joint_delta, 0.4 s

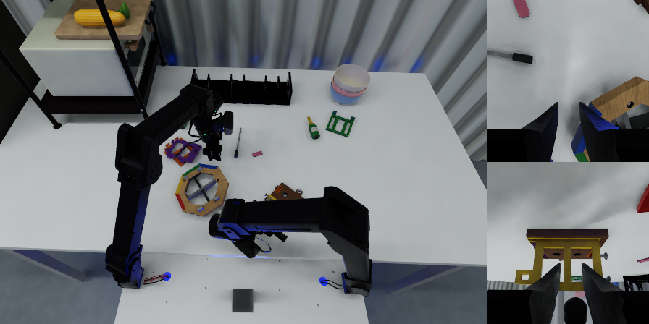R joints 75 112 76 -76 40 -57, 177 -77 67, 56 -45 -70, 63 77 1, 23. L joints -22 126 113 -75 17 61, 374 94 80, -13 -26 -96, -99 -7 16, 23. Camera -171 4 853, 56 1 -83, 2 -100 1

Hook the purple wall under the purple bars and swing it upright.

R500500500500499500501 L611413351641423183501
